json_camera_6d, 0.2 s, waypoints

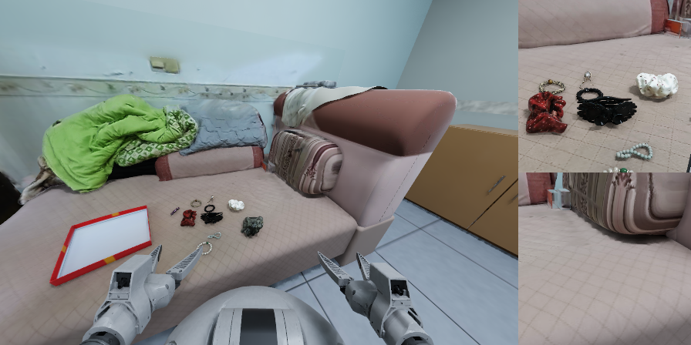R 263 277 492, -1 -11 99, 100 3 1, 119. L -251 246 475, -1 -13 99, 100 4 1, 119. Base. Camera 592, 4 -88 -48
{"right": {"position": [0.263, 0.277, 0.492], "rotation": [0.027, -0.994, -0.109, 1.000, 0.025, 0.015], "gripper": 0.119}, "left": {"position": [-0.251, 0.246, 0.475], "rotation": [0.037, -0.991, -0.128, 0.999, 0.036, 0.011], "gripper": 0.119}, "base": [0.000, 0.000, 0.000]}

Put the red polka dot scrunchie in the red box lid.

{"right": {"position": [0.263, 0.277, 0.492], "rotation": [0.027, -0.994, -0.109, 1.000, 0.025, 0.015], "gripper": 0.119}, "left": {"position": [-0.251, 0.246, 0.475], "rotation": [0.037, -0.991, -0.128, 0.999, 0.036, 0.011], "gripper": 0.119}, "base": [0.005, -0.001, -0.002]}
